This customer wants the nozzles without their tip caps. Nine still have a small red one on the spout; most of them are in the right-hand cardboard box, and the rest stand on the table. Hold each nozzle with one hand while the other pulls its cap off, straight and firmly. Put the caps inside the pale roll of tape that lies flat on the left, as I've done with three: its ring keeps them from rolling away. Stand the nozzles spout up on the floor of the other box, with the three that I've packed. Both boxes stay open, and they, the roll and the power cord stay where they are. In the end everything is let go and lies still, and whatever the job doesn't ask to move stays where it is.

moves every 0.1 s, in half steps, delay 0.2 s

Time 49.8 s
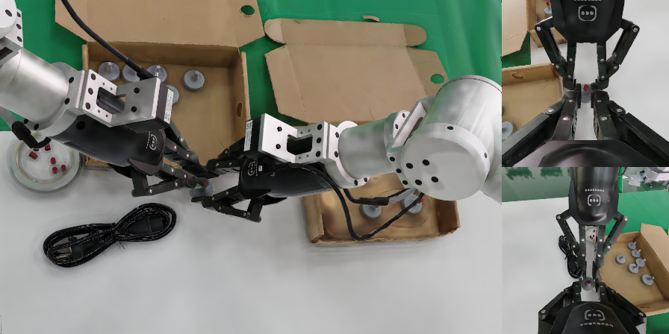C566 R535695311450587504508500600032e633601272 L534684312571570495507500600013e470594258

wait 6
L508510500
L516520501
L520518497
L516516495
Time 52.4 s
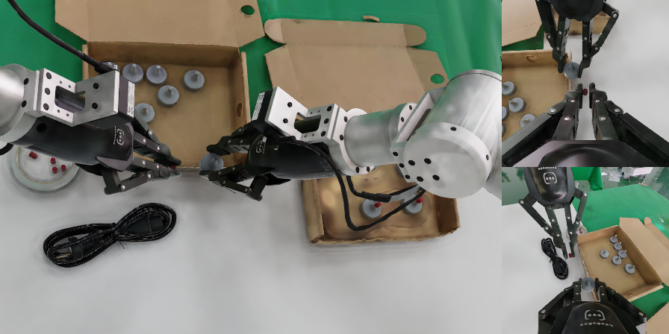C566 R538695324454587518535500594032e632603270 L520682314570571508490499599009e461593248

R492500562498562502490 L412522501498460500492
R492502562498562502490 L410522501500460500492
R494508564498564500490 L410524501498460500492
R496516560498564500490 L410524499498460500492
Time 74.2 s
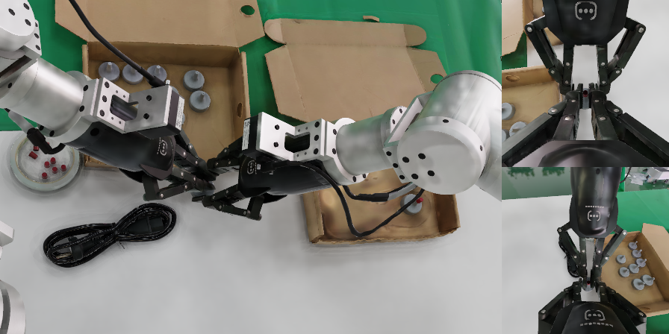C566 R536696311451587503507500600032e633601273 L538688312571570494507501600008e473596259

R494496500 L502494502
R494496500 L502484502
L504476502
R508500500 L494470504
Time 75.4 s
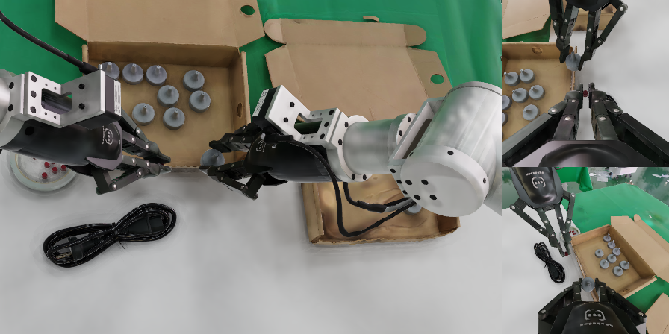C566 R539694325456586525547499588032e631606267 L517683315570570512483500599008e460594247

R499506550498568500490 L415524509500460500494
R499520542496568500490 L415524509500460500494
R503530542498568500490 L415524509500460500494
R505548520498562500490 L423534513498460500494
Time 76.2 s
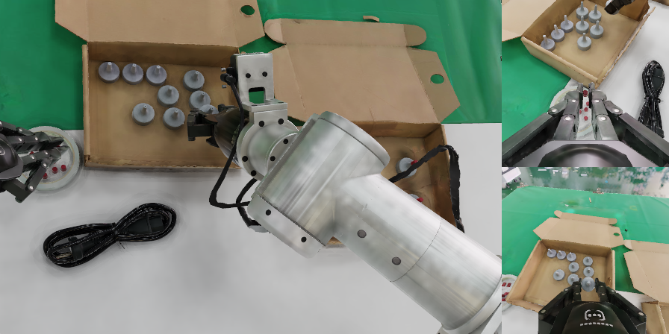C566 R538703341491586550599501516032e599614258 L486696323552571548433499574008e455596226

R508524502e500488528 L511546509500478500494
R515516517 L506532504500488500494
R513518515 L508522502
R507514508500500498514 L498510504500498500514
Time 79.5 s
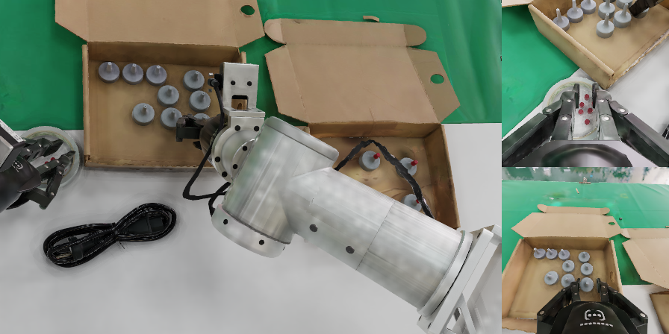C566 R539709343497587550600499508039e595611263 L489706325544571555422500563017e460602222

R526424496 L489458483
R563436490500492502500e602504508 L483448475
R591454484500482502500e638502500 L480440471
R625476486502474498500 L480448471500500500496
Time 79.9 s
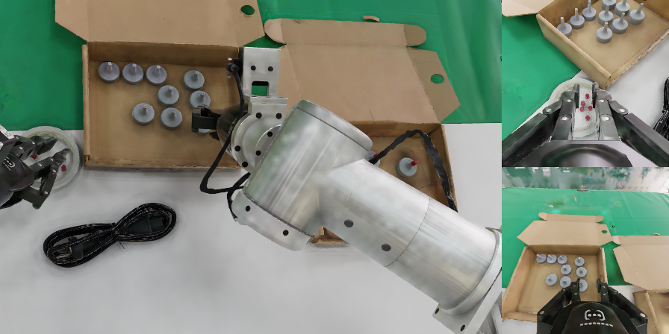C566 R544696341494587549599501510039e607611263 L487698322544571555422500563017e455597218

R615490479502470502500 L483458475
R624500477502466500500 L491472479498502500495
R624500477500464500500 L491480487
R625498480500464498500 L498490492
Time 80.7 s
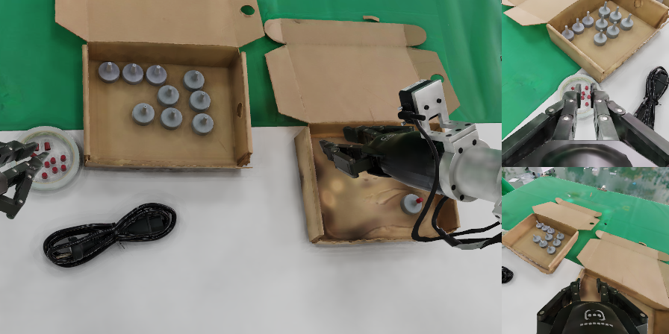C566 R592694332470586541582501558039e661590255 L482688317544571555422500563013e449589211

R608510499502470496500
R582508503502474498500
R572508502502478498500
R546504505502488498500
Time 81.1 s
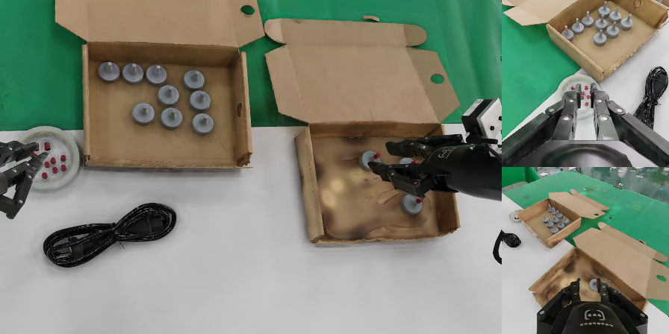C566 R609696328462587533567501575039e670578253 L482688316545571555422500563013e449588211

R526504504
R502502496
hold
hold
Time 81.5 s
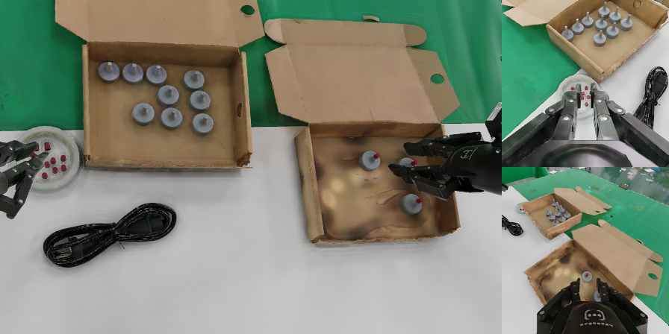C566 R614696329461586532563500578039e670577253 L482688317545571555422500563013e449588211

hold
R494522506
R485544513
R475556517
R475556519
R481544517
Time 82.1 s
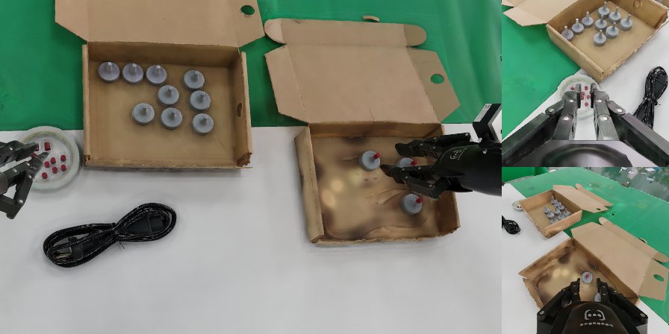C566 R612703331461587531562500578039e667582255 L482688316545571555422500563013e449588211

R485532513
R493520510
R494512506
R498506504500502500461
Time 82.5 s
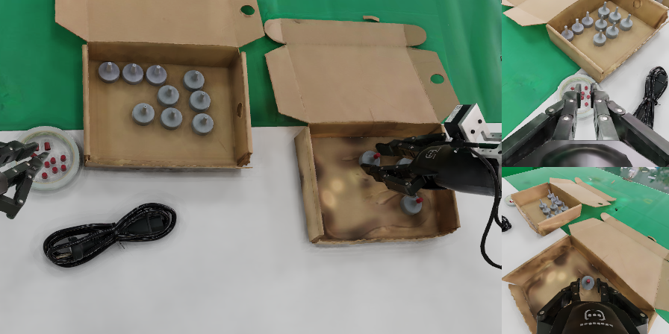C566 R608710333461587531563500578039e662588257 L482688316545571555422500563013e449588211

R498502502500502500461
R498502500500500500470
R498502500500498500470
R498502500500500500470
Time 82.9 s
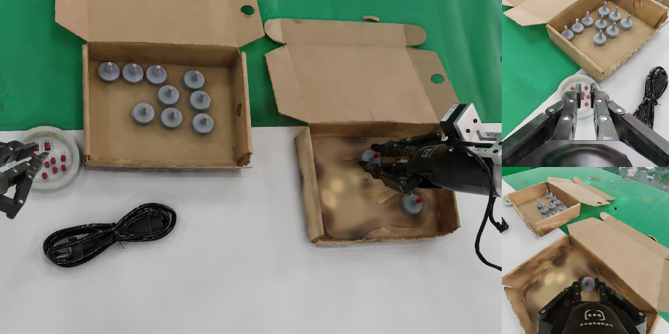C566 R608711334461587532563500577032e661589258 L482688316545571555422500563013e449588211

hold
hold
R498486498 L514500499500508500500
R498472498 L528498498500516500500
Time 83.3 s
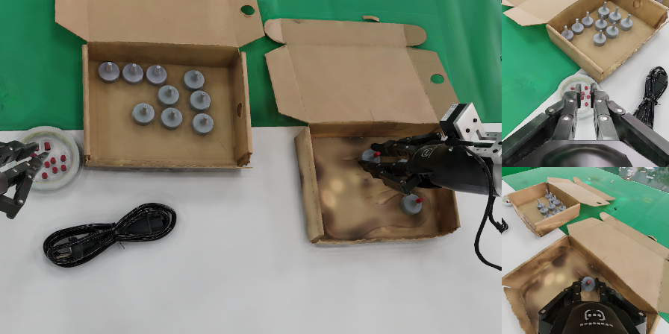C566 R608711334461587532564500577032e662588258 L482688316545571555422500563013e449589212

R488446499 L546496499502524500500
R478428497 L558496498502530500500
R435430484502490500490 L572494498500536498500
R402444472502484500490 L578492501500538498500
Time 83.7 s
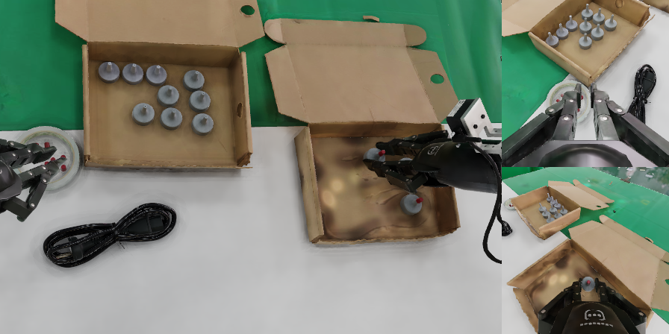C566 R607702333462587532564500577032e664584258 L491688315553571546434500575013e450590217

R374466460502478504490e482526505 L582490503502538500500
R370484460500474504490e467544508 L584490501502538500500
R370498456498474502490 L584490501500538498500
R372498460500470502490 L582490501500538498500
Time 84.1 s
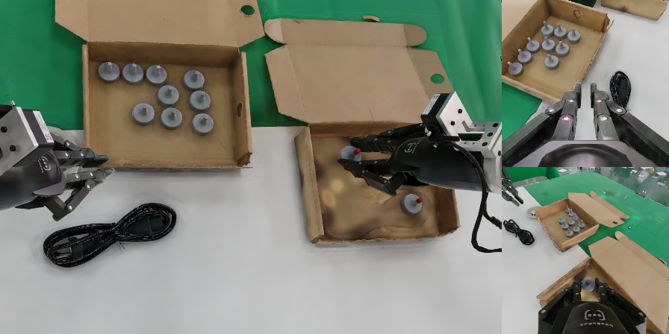C566 R586695326458587526553500585032e663585260 L508687313564571530458500591013e453593228

R372496460500470502490 L582490501502538500500
R376496460500470500490e436548524 L582490501502538500500
R376496460500470502490e431548522 L570492500500536498500
R378496463500472504490 L558494504500534498500
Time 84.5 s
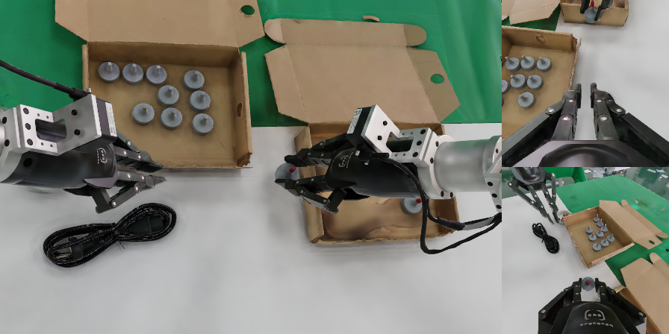C566 R561696317454587517533499594032e652593265 L524685312570571511485500599013e460595243

R403500474500474500490 L538496504500526500500
R417498487502474500490 L530494504500520500500
R444498499502478500490 L512498501500512500500
R462498504500484500490e457514511 L506500502
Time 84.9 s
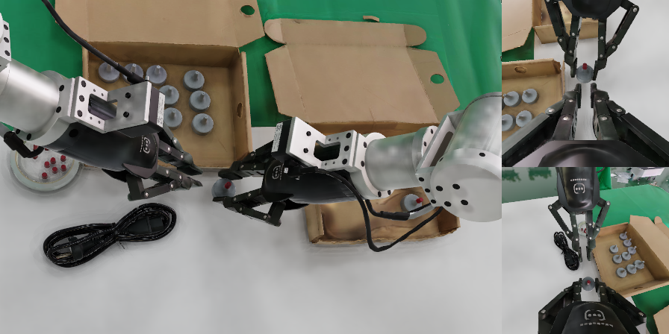C566 R540695311450587507514500599032e639599270 L533685311571570496505500600013e468595255

R486500507500492498490e474512500
R492498504
hold
hold
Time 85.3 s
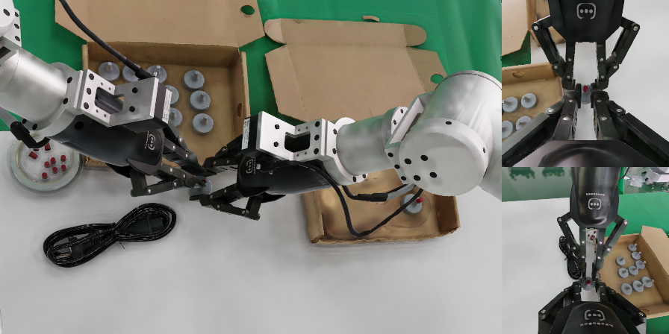C566 R535695311451587504507500600032e633601273 L534684312571570495507500600013e470594258

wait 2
L508510500
L518520499
L518520499
L514518497
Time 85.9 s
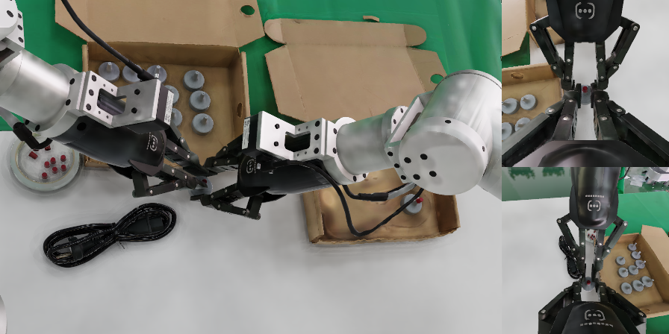C566 R535695311451587504507500600032e633601273 L536686312571570495507500600013e471595259

L508512498500498502488
L506508498500498502488
L502502500500500500493
L500502500500500500493
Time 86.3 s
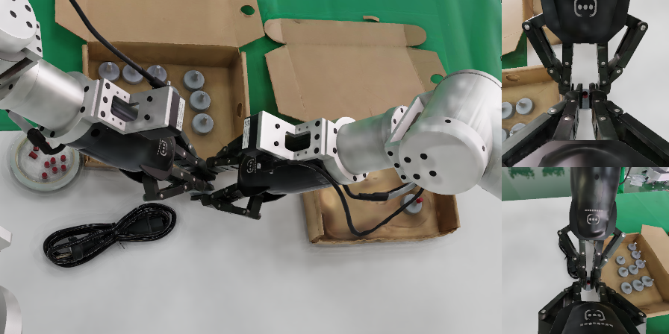C566 R535695311451587504507500600032e633601273 L538688311571571495507500600009e473596259

L500496502500500500493
L500492502
Re498508492 L500482502
Re498508492 L502472500
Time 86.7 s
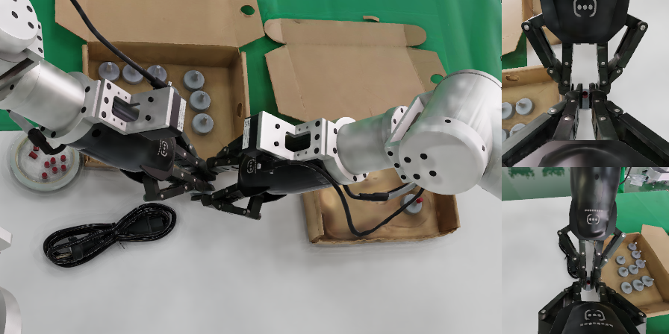C566 R535695311451587504507500600032e633601273 L537688311570571495507500600009e472596259

R508504496 L492466500
R520506497 L482466501
R517502513500514500490 L449482507500490500493
R511502525500526500490 L433488508502482500493
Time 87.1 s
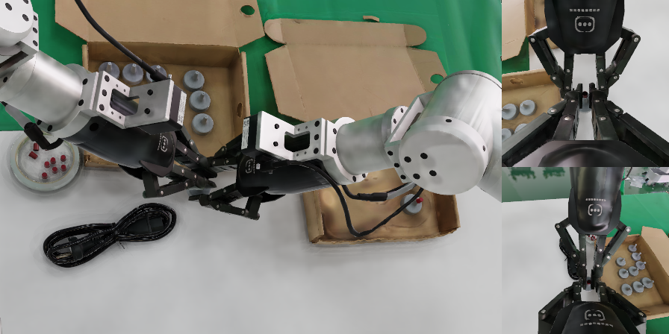C566 R535695311450587503506500600032e633602271 L535683311571571494508501600009e468594256

R494502532500536500490 L416506503500472500493
R482500539500544500490 L410516501500468500493
R470498538498552502490 L404524498498464500493
R472500536498558502490 L406522500498460500493
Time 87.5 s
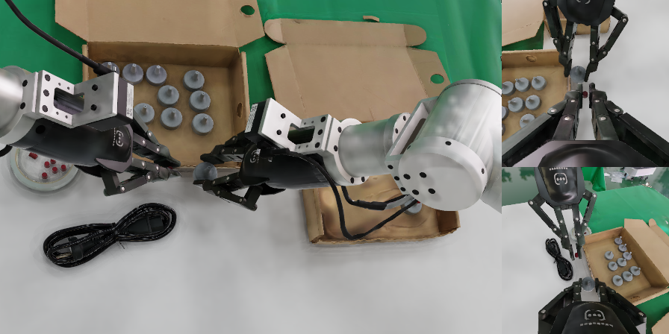C566 R535695319453587517532499595032e631605268 L520682313571570507490500600009e461593248

R472504534498558500490 L404524500500458500493
R472506532498558500490 L404522498500460502493
R476520531498560500490 L402524496498460502493
R481534523498560500490 L406522498500460500493
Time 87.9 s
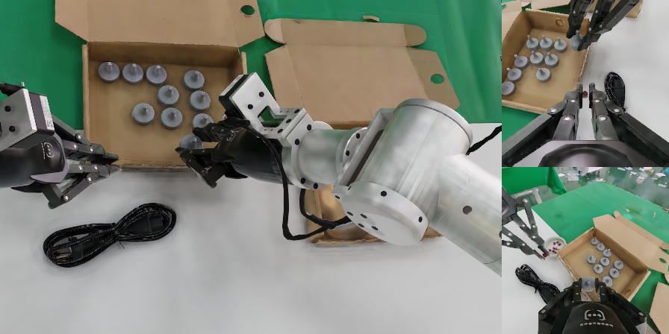C566 R530694329464586536569499572032e617611263 L501687314566570527463500593009e454593234

R492548506496554500490 L406532498498460500493
R500556494496550500490 L408540500498460500493
R506554492498540498490 L445554511500462500493
R500544492498530500490e454490503 L481570515498464502493
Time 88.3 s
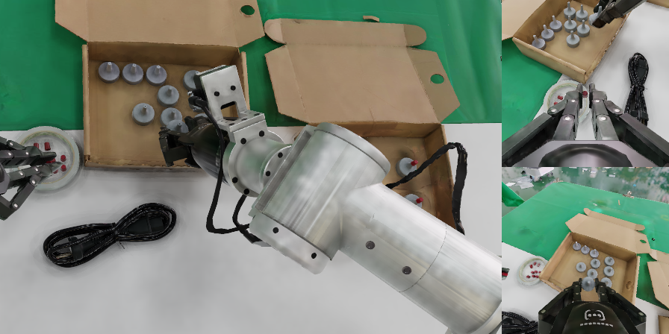C566 R528701334481586547593500538032e600614257 L482692315556570544438500579009e453594224

R504532498498516500490e483488521 L511564511498472500493
R507518510 L511550509500480500493
R505512514 L506534506500488498493
R503516512 L502524504
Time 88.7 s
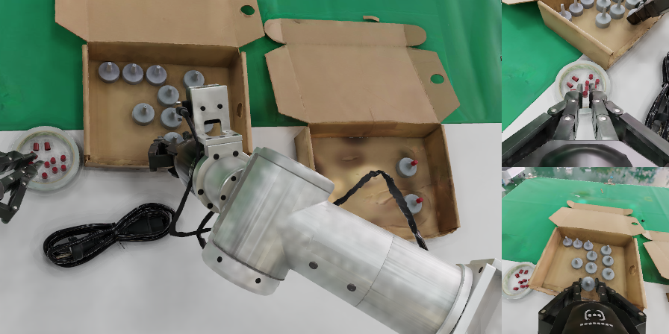C566 R527708333486586548597501526032e593613257 L481704318545571554424499565009e457598221

R501512510500500498514e497488524 L496510504500498500514
R504508508500500498509e500488526 L498500504500498500510
R509500513502500496507 L498498504500500500508
R510500507
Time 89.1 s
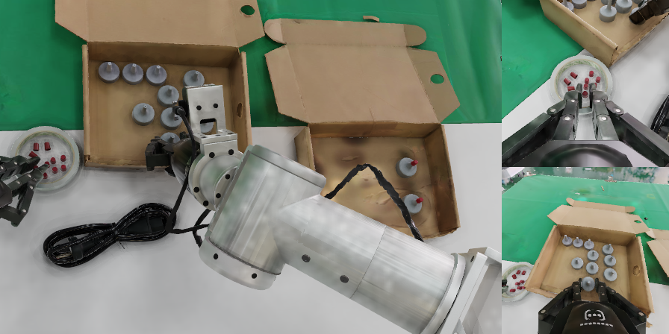C566 R526710334486587548597501526039e592612259 L481707319545571555422500563016e459601221

R506500504
R504500504
R506500504
R506500504
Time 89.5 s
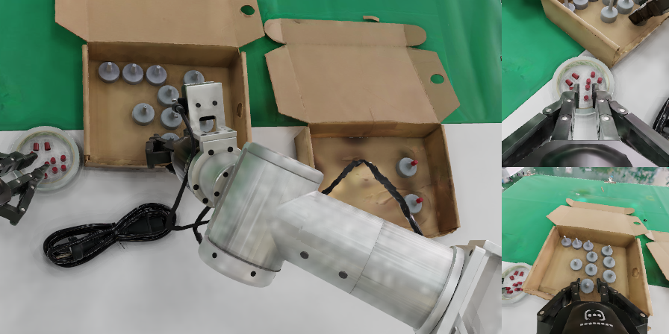C566 R527710334487587548597500526039e592611261 L481707319545571555422500563017e459601222

R506500504
R506500504
R506500504
R504500502
R504500502
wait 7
R502480500 L498490498
R502458500 L496482496
R512432495 L491470489
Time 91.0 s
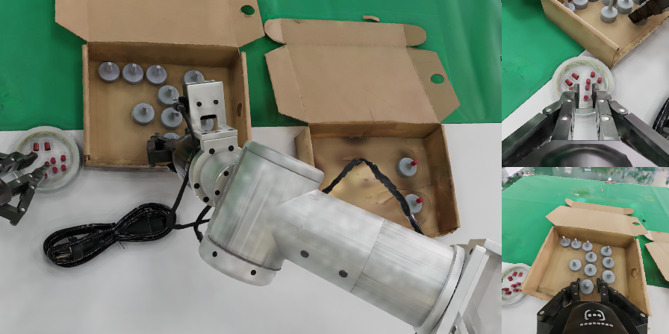C566 R528709334488587548597499525039e594612261 L481706319545571555422500563017e458600220

R529416492 L489460485
R571436478500502502500e590508501 L479446477
R600460468500506504500e613510487 L476440470
R626486464500510500500 L476448470500500502496
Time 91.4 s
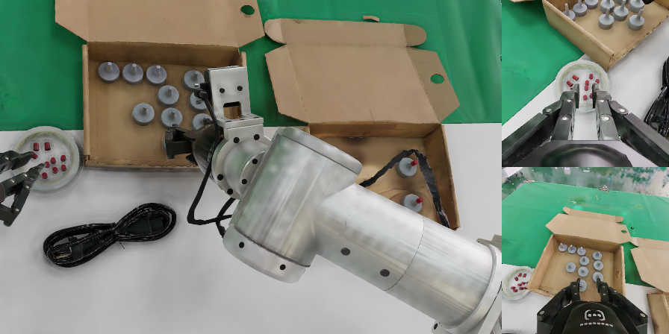C566 R535695333488587548597500524039e605613261 L479698316545571555422501563017e454595215

R623496459500512502500 L481458475
R627502458500514502500 L485472483500500500495
R629504458498516502500 L489480487
R627504458498518500500e588488431 L496490494
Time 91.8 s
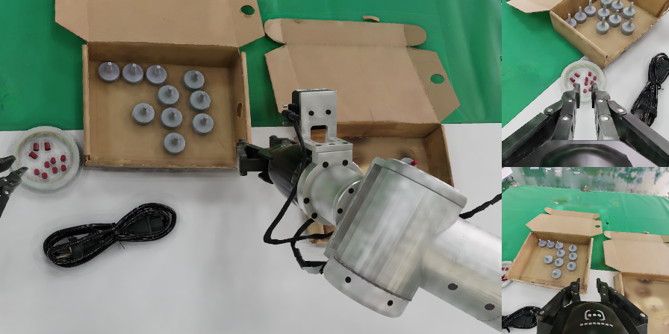C566 R562693327492586550599500515039e626613254 L475690311545571555422500563014e449588209

R627502460500518500500e583482427 L498496498
R627504456498516502500
R631504458498516502500
R631504462500518500500
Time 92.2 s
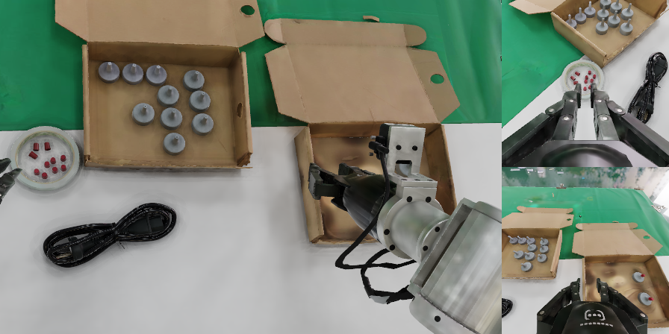C566 R589694319499587550600500503039e645608242 L475688310545571555423500563013e448587208

R629506458500516500500e569448426
R610510463498514500500e548456429
R598514466498516500500
R568512476500514500500
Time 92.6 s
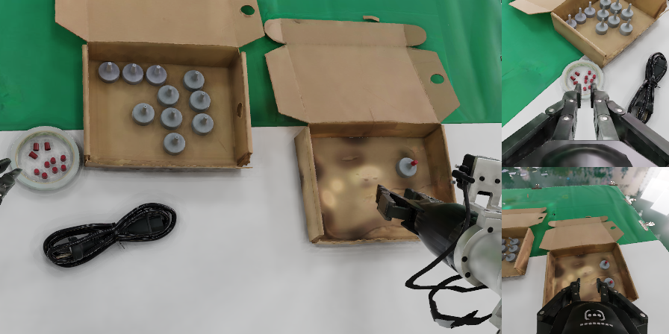C566 R615694313504586550600500492039e659599231 L475688310545571555423500563013e448586208

R553512479498510498500
R521508487e498498474
R508504494e493504480
R496502494
